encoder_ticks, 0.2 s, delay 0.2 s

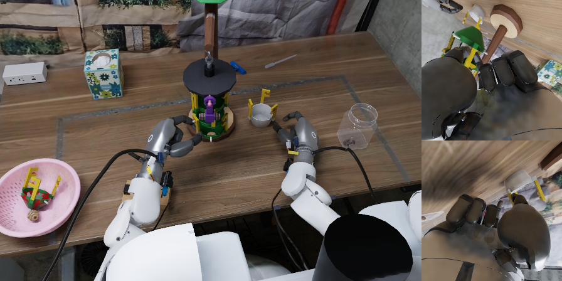R joints -67 -8 -19 -100 -27 -27 -35, 578 -192 58, 75 30 -59, -37 93 0, 24, tips -76 -136 233, -73 -170 233, -35 -137 137, -14 -139 133, 0 -145 126. L joints 76 32 13 -117 15 -6 8, 476 82 192, 31 -82 -48, 94 34 3, 8, tips -74 150 211, -73 167 211, -43 145 119, -22 148 117, -5 154 112. Camera -173 166 968, 61 -11 -78, -17 -99 0
1283,1952,1836,912,1742,1746,1654,24,-76,-136,233,-73,-170,233,-35,-137,137,-14,-139,133,0,-145,126,2908,2417,2194,713,2215,1980,2142,8,-74,150,211,-73,167,211,-43,145,119,-22,148,117,-5,154,112

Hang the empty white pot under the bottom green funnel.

1324,1954,1829,952,1747,1752,1660,27,-76,-136,233,-73,-170,233,-35,-137,137,-14,-139,133,0,-145,126,2908,2417,2194,713,2215,1980,2142,0,-74,150,211,-73,167,211,-43,145,119,-22,148,118,-5,154,112
